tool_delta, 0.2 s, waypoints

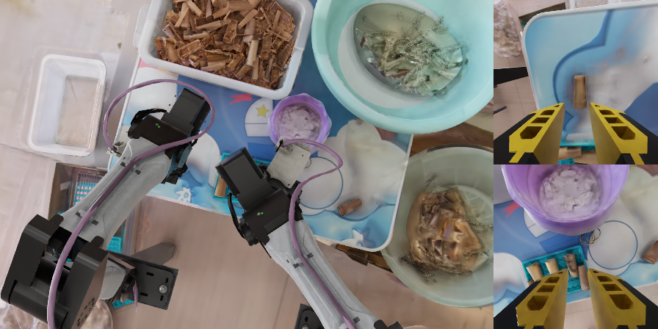R 56 890 53, 18 92 34, 89 0 -45, 26. L -156 924 93, -17 99 2, 28 3 96, 33. Camera 963, 0 100 9, 100 0 0

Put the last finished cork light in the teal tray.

R498570494487485538508 L498506522498503497501
